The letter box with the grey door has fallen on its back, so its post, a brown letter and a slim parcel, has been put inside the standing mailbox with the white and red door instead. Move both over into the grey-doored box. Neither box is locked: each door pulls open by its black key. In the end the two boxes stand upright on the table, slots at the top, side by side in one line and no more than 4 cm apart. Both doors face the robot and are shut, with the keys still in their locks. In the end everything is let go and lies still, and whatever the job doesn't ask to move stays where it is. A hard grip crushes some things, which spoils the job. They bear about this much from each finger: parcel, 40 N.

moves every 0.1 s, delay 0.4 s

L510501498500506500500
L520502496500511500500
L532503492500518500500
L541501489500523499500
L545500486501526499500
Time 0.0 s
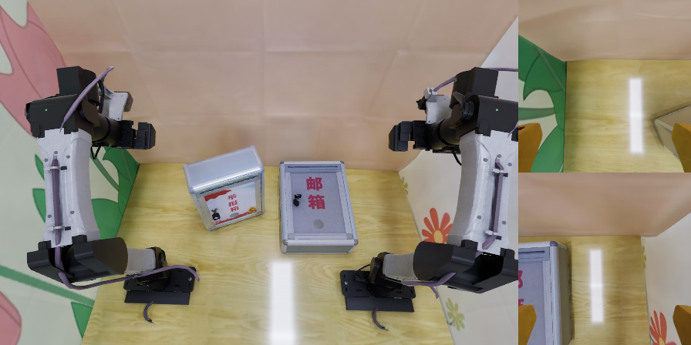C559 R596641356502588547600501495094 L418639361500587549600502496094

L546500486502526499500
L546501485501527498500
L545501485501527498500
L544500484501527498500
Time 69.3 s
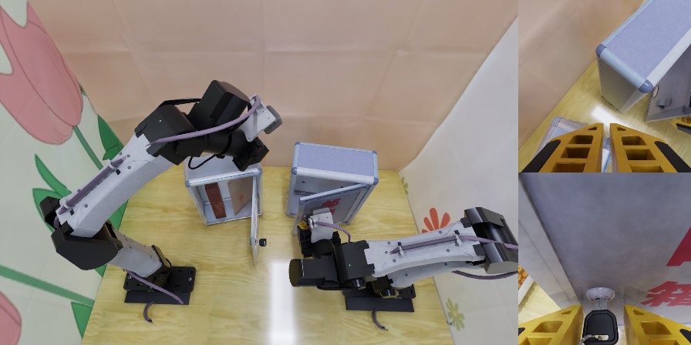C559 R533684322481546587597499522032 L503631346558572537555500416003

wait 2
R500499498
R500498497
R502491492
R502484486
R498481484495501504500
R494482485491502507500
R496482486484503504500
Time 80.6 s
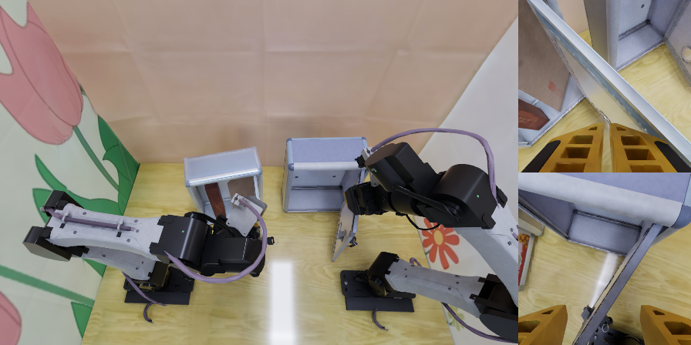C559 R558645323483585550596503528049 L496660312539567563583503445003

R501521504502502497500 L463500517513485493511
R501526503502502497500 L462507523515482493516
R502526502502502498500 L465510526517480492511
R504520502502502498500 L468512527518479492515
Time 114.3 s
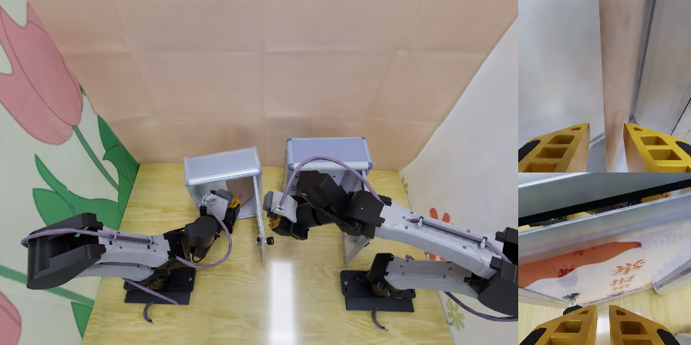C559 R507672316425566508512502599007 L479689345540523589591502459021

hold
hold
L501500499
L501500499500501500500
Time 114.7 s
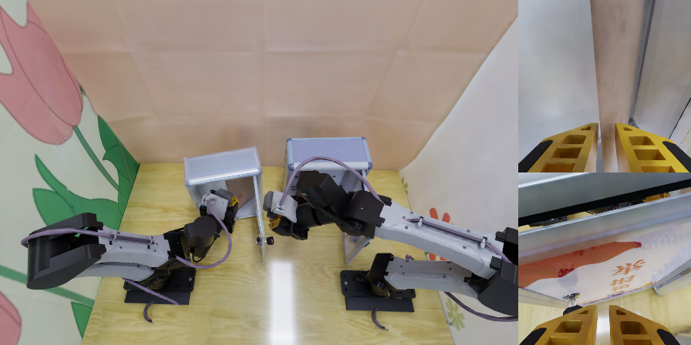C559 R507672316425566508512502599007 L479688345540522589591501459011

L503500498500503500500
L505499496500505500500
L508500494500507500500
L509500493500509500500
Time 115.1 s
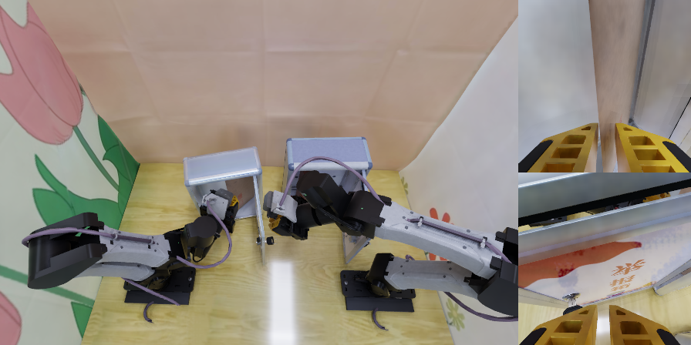C559 R507672316425566508512502599007 L479688345540522589591501459011

L510501492499509500495
L510502491499510500495
L508503493499508500495
L504504495499505501500
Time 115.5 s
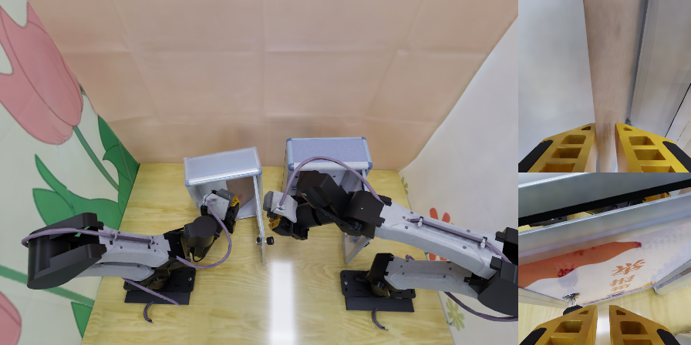C559 R507672316425566508512502599007 L480688344543522588590501456011

L500503497
L500502497
L500497497
L500492497
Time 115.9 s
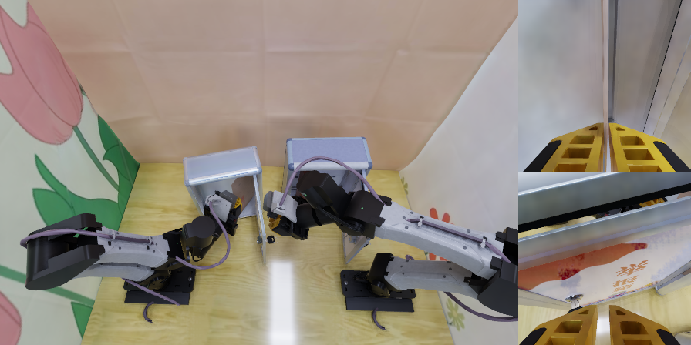C559 R507672316425566508512502599007 L484687342550522584586501448002

L500486498
L502481498
L503482499501501497500
L504484500501501496500
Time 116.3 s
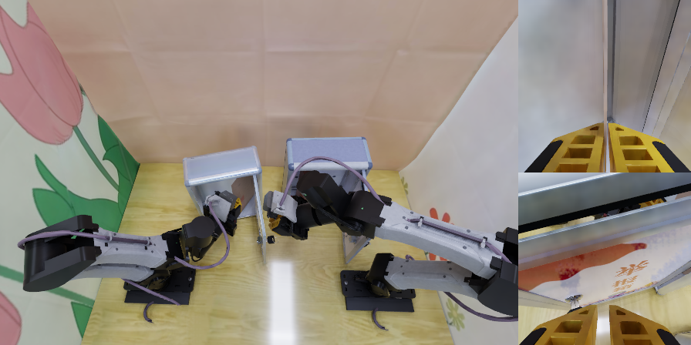C559 R507672316425566508512502599007 L483687342551522583585501448001

L505489501501500497500
L505491501
L505491501
L505490501
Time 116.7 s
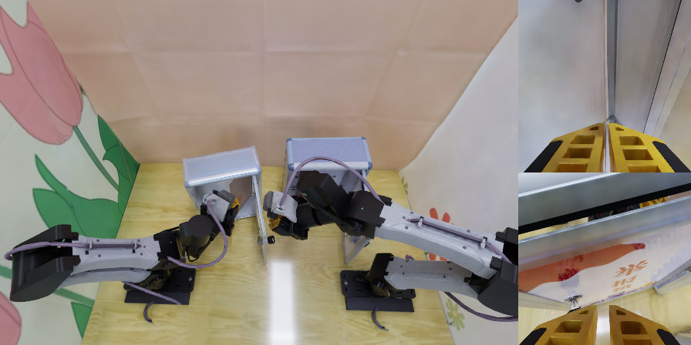C559 R507672316425566508512502599007 L482685341551524583585502447001

L504491501
L502495500
hold
hold
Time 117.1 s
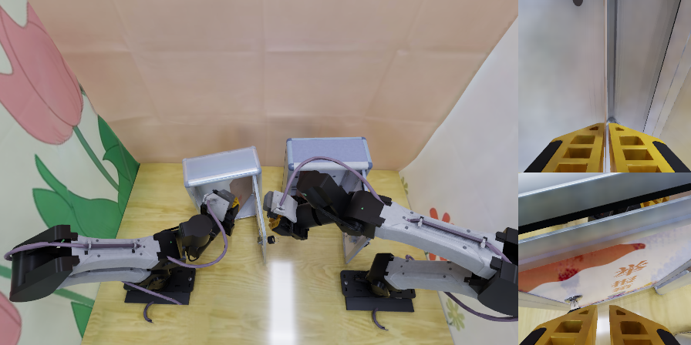C559 R507672316425566508512502599007 L482684342551524583585502447001

hold
hold
L496500497500496499500
L493500494500491498500
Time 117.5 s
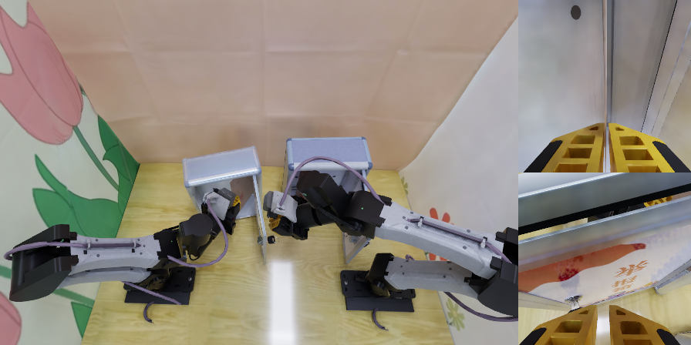C559 R507672316425566508512502599007 L483683342551522583585501447001

L493499492500489498500
L493499492500488498500
L494499492500489498500
L495500492500489498500
L495500492500489498500
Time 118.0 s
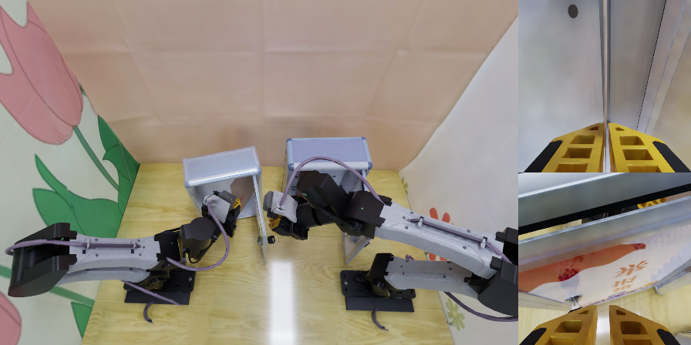C559 R507672316425566508512502599007 L483683339549522584586501449001

L496500492500489497500
L495499491500490496500
L495500490500490496500
L495499488501490495500
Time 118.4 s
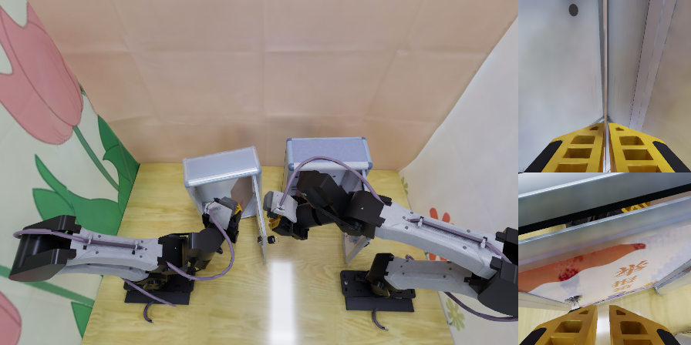C559 R507672316425566508512502599007 L484682335543522587589501455001

L497498488501491494500
L496497488501492493500
L496497488500493492500
L497496487500496492500
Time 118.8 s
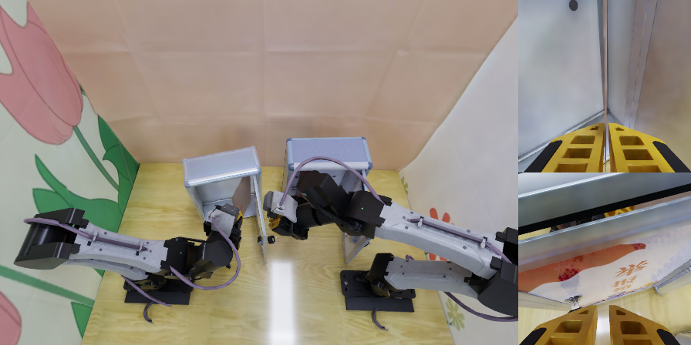C559 R507672316425566508512502599007 L484683331537523590592503461001

L498496486500497491500
L497496486500499492500
L497498487500501492500
L496498488500502492500
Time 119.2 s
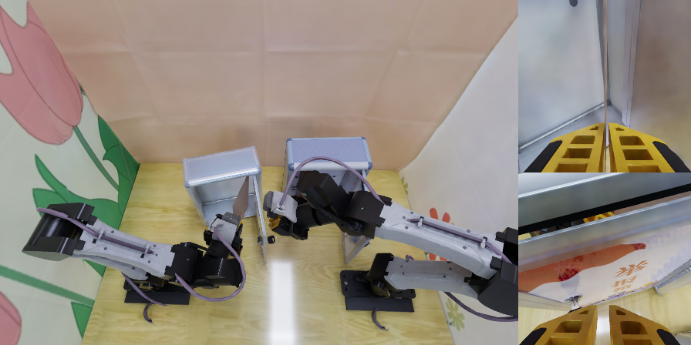C559 R507672316425566508512502599007 L484683325533523591593506465001

L495499489500503495500
L495498490500504496500
L495498490500504496500
L496494492501504497500
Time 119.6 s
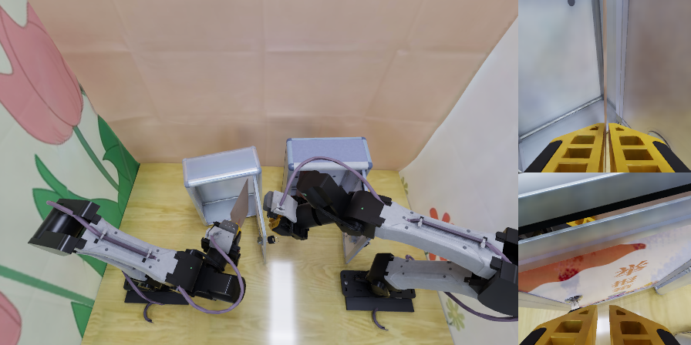C559 R507672316425566508512502599007 L483682320536523590592504462001

L497490493502503497500
L497475494503504498500
L496464493503504498500
L497468495502503497500
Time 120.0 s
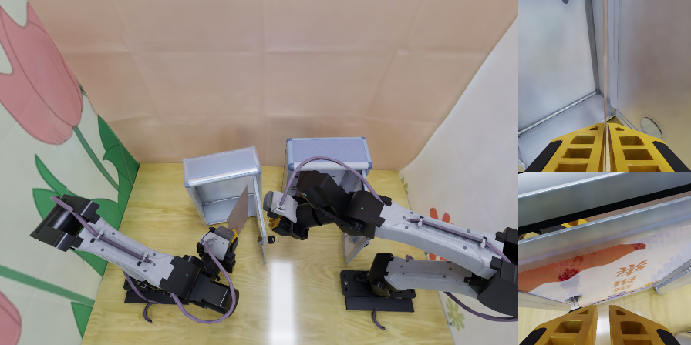C559 R507672316425566508512502599007 L482682316541523588590504457001

L499467496501502496500
L497465499
L498458499501501499500
L499469499
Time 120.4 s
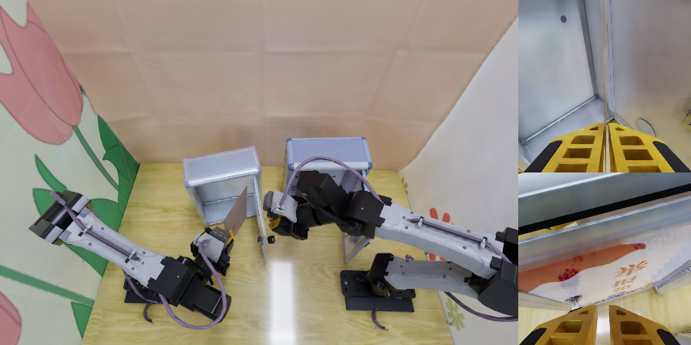C559 R507672316425566508512502599007 L480675313546523586587506451001

L500470500
L499467501
L499459501501500500500
L499470501
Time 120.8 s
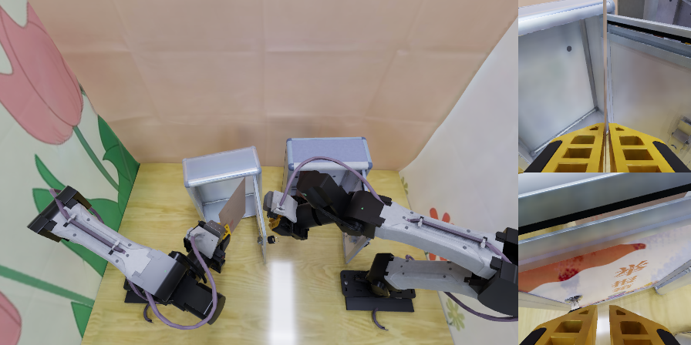C559 R507672316425566508512502599007 L479664312548523585586506450001

L500471502500501501500
L500468503501501503500
L499460504501501504500
L499472504502500505500
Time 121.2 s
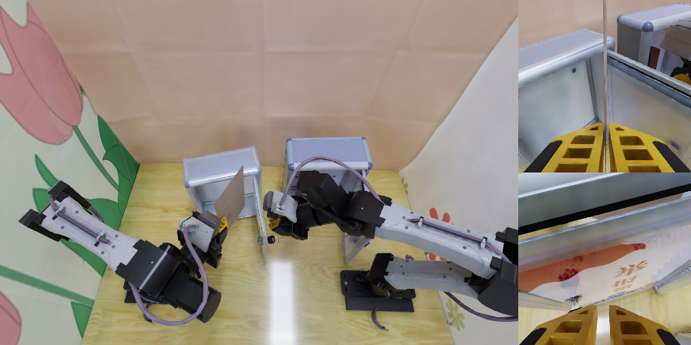C559 R507672316425566508512502599007 L479650312549523584586504449001

L499475506501500506500
L500472507501500506500
L500464508501501506500
L501475506502501507500
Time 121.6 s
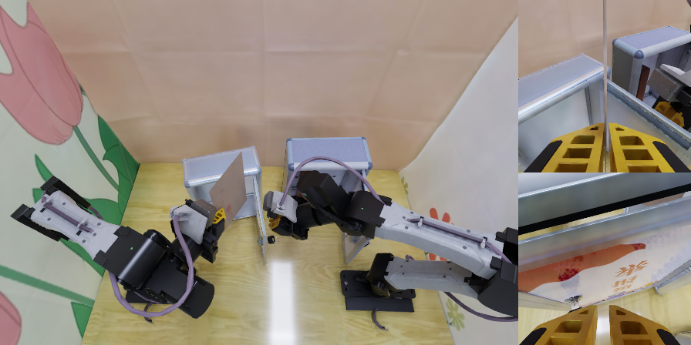C559 R507672316425566508512502599007 L480638312551523583585500447001

L502476506502501507500
L503472507501501506500
L505465508501502504500
R499500500 L505464509502503505500
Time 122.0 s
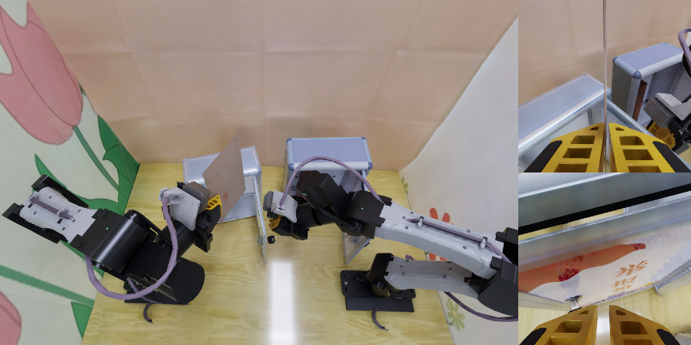C559 R507672316425566508512502599007 L479626314552524582585498447001

L506465510503504506500
L506476508504504508500
R493500499501503501500 L506482508504505508500
R488500498501505502500 L506483508504505507500
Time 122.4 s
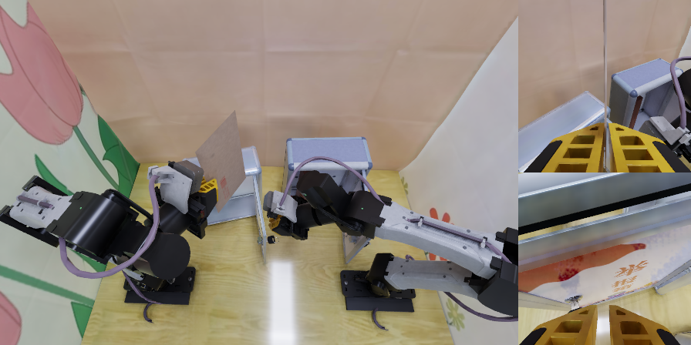C559 R507672316425566508512502599007 L479613316554523581584495446001

R482503499500510502500 L506488506503505506500
R480508501498514501500 L506495503503504507500
R478510504498517501500 L507502501502503507500
R478511507498518501500 L506503500501502505500
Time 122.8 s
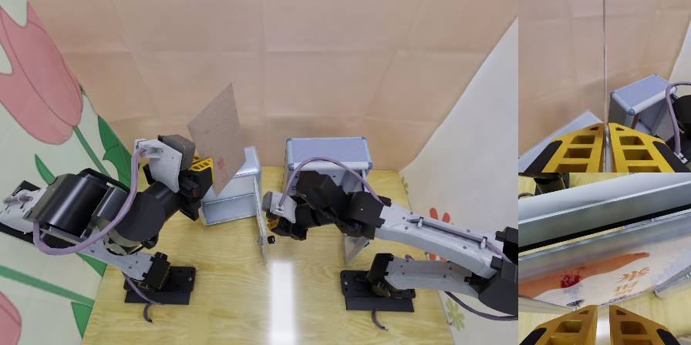C559 R505671315423564509511500599007 L479602319556521580583494444001

R479510510499519501500 L506504500501501504500
R480510512499519501500 L506505501501501503500
R480507514500520502500 L506506501501501503500
R480504516501520503500 L506506501500500504500
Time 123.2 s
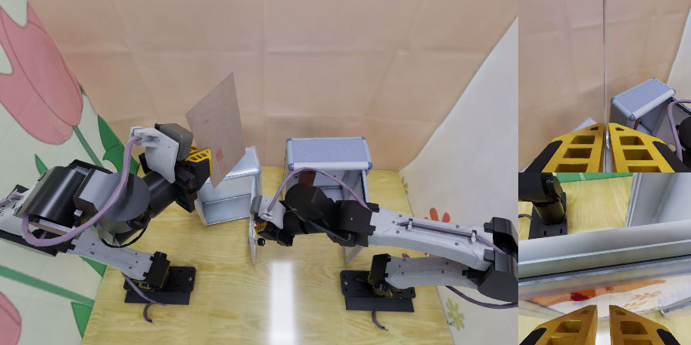C559 R496670313421559516519500598007 L479598320558521579581497442001

R479500518501519504500 L505508500500500504500
R479495520502519505500 L504507500500500503500
R478491521503519506500 L503504500
R479490522503519506500 L501503500
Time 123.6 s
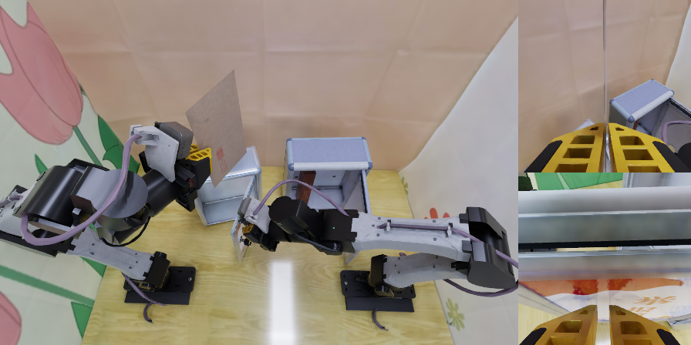C559 R489673314422557527533500595007 L479597321558520579581497441001

R480491523503519506500
R481491524504519506500
R483491525504518506500
R484491526504518506500
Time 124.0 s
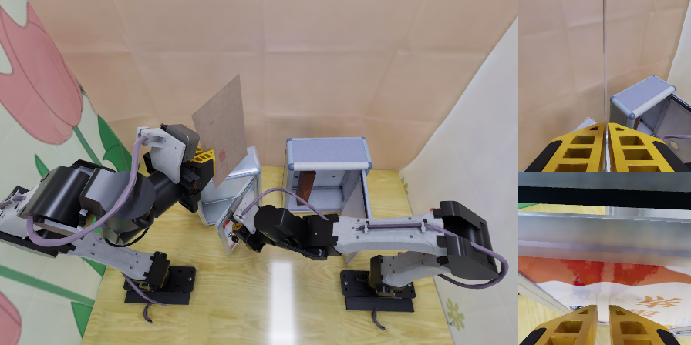C559 R484675317425555537545500589007 L480599321558522579581500441001

R487491526504517506500
R488491524504516506500
R492492518503513504500
R494492516503511503500
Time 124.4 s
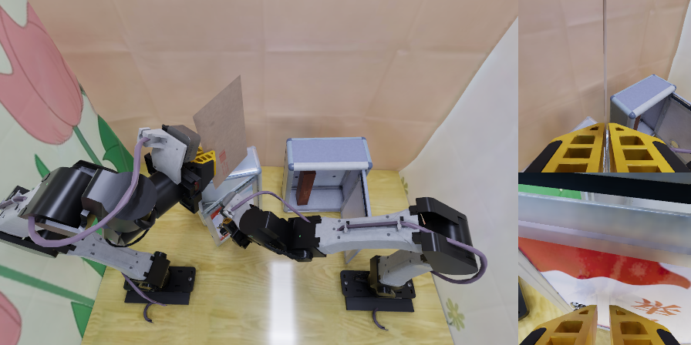C559 R478675321429550550557499582007 L480599320558522579581500441001

R494492515503510504500
R494493515503509504500
R494494515503509503500
R494494515503509503500
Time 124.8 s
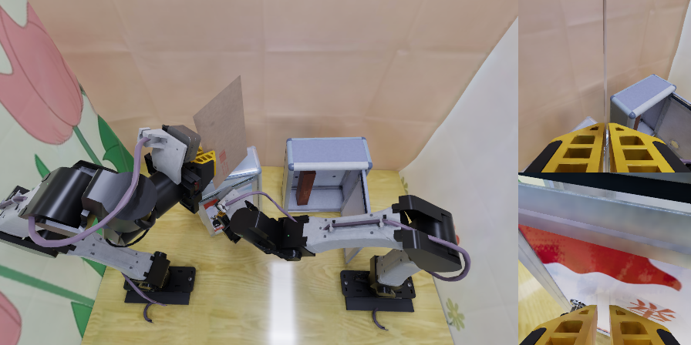C559 R474675327435546560567499574007 L481599320558522579581500441001

R494494515503509503500
R494494516502509503500
R495493516502509503500
R496493514502508503500
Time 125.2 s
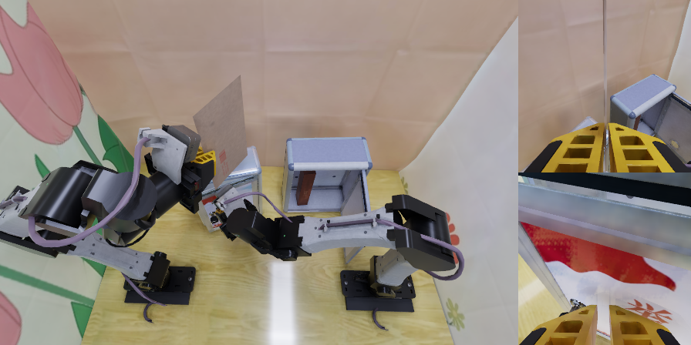C559 R473674329437543565571499570007 L481599320558522579581500441001

R497494511502507502500
R497494510501506502500
R497494510501505502500
R497494509501504502500
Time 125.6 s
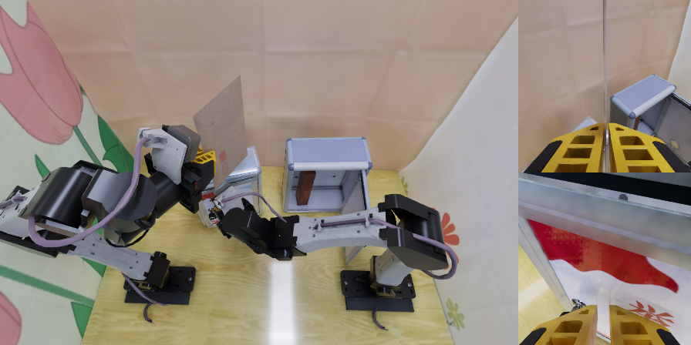C559 R472674331440542568574498567007 L481599320558522579581500441001

R499497507501503501500
R500498504
R500499503
R500499502
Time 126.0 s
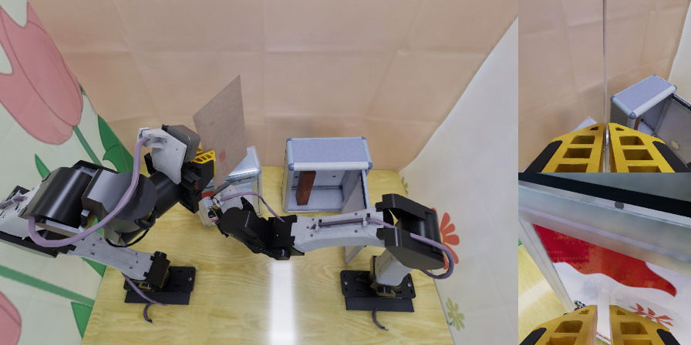C559 R472673332441540570576499565007 L480599321557522579581500441001

hold
hold
hold
R510500490500501498500
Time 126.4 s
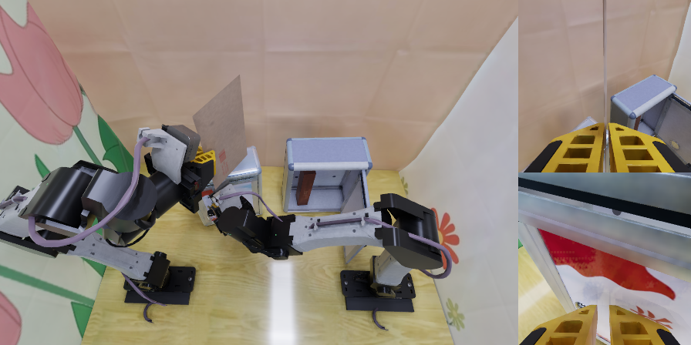C559 R471673333442540571577499563007 L480599321557522579581500441001

R520501479501502496500
R521500480501502496500
R526495472501501498500
R532495469501501497500
R538498464502501495500
R529497474
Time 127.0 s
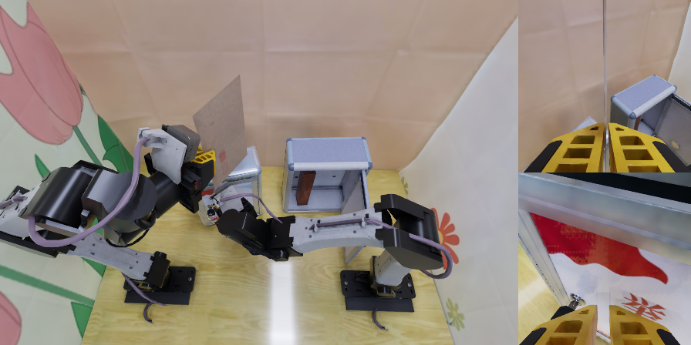C559 R473674332445541573579496562007 L480599321557522579581500441001

R530495477501501498500
R534496475501501497500
R538494468501500497500
R529493477
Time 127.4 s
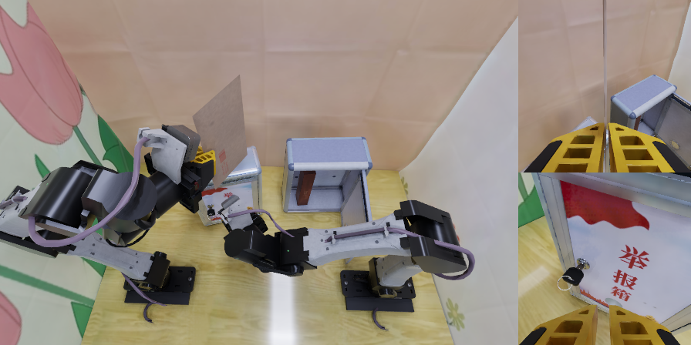C559 R481672322447543573578491561007 L480599321557522579581500441001

R530490482501501500500
R535489483501501498500
R539483478501499499500
R527483484
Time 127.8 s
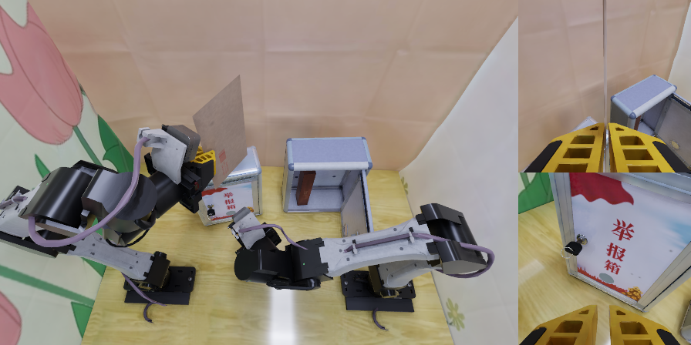C559 R489670313449544574578487562007 L480599321557522579581500441001

R525476490499500504500
R529473493
R532466491498500502500
R522470493498500505500
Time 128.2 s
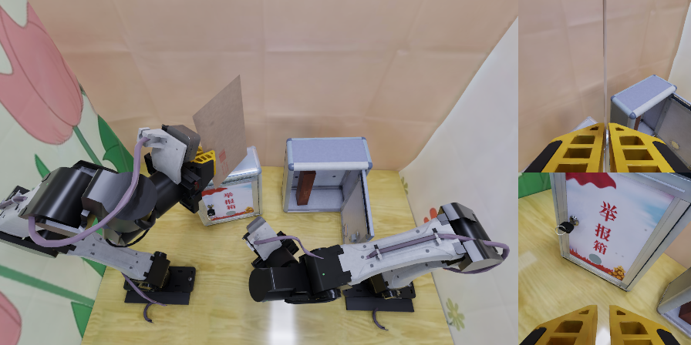C559 R499667307451546574576481562007 L480599321557522579581500441001

R520470498497501505500
R524471503497502501500 L501500500
R528465505496502501500 L501501500
R520473502496501504500
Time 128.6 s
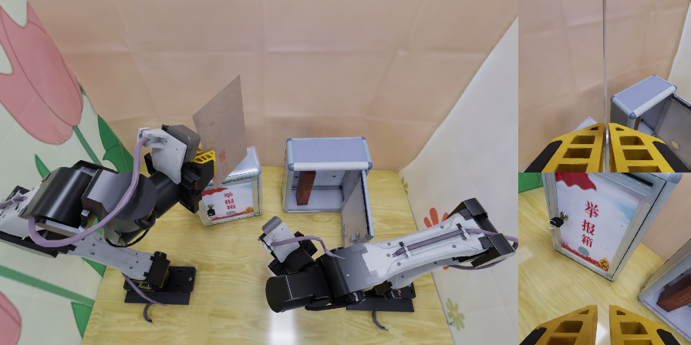C559 R507661305453548574575477562007 L480599321557522579581500441001

R520476506494501503500 L506502499
R524477510494502499500 L510503499
R527472514493503498500 L514506498
R521479511494502500500 L512506498
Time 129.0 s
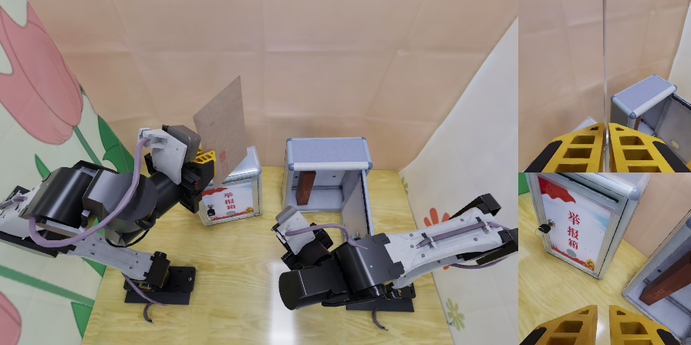C559 R514651306456549575577477560007 L480599321557522579581500441001

R522482512494502499500 L518510498500500503500
R526484515494502495500 L525512498
R530479519493504494500 L532516497
R522485512494501496500 L524514498500499503500
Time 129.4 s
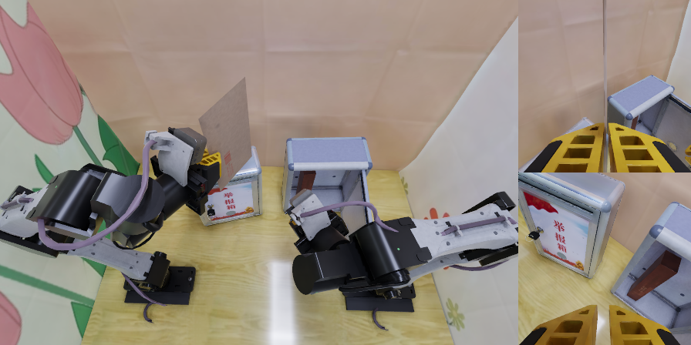C559 R521642309459552575579480558007 L483600320558522579581499441001

R523489512493501496500 L524517499500500503500
R528492515493501494500 L528520499
R534488519492503494500 L531523499500500501500
R526492510494500495500 L523520499500500503500
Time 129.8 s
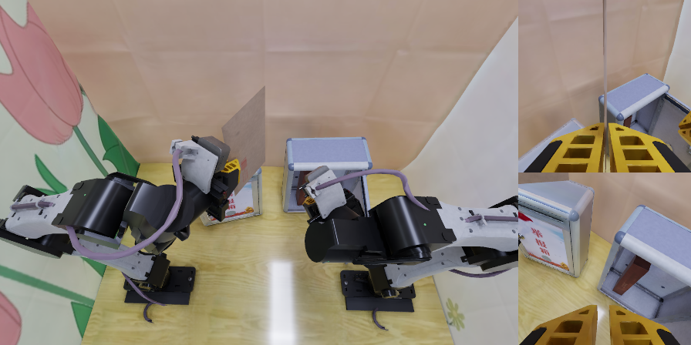C559 R528634316465557575583482553007 L490603319557522579581500441001

R527495507493499495500 L523523499501501504500
R532499508492500495500 L525524500
R539497511492502495500 L529529500
R529499504494498496500 L522525500501502504500
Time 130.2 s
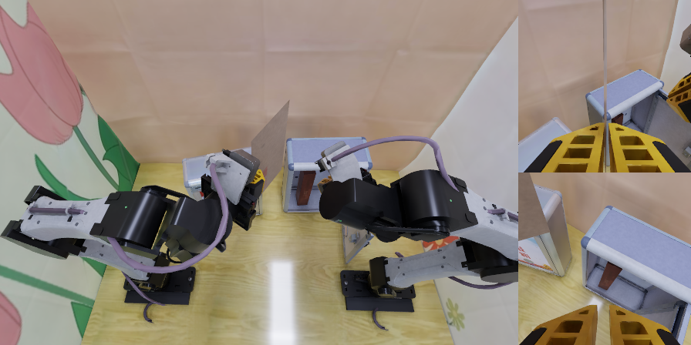C559 R537628323473562574587484546007 L502611317556523579581503442001

R529503499493497496500 L521527500501503504500
R533508497492498496500 L521527500501503502500
R540510498492500497500 L526534500502503503500
R528508494494497498500 L520529500502503505500
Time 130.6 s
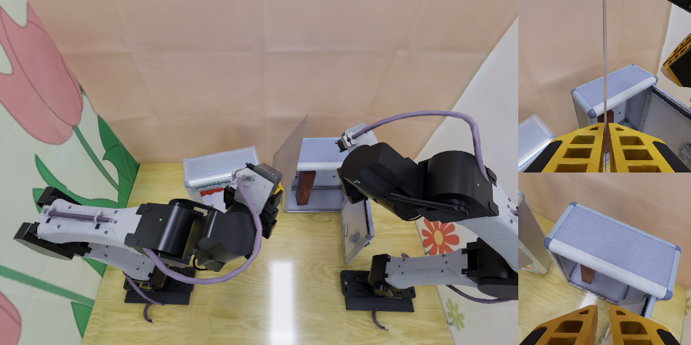C559 R547625329481567572591484538007 L510619316556523579581502442001

R523517488493495498500 L519530500502503505500
R521527487491496498500 L520530500501503503500
R526534487490498497500 L523536499501503503500
R515527488491495498500 L518531500501503505500
